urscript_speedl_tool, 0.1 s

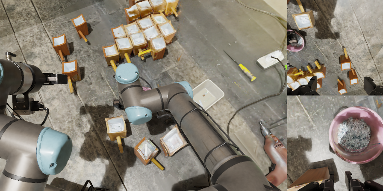R -41 885 370, 0 100 -1, 100 0 0, 24. L -286 581 345, -1 87 50, -100 0 -2, 88. Camera 1024, 2 89 45, 100 -2 0

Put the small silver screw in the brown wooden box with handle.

speedl(in_tool([0.080, 0.125, 0.004, 0.01, 0.04, -0.03]), a=5) # right
rq_move(186) # right
speedl(in_tool([0.000, 0.000, 0.000, 0.00, 0.00, 0.00]), a=5) # left
rq_move(0) # left
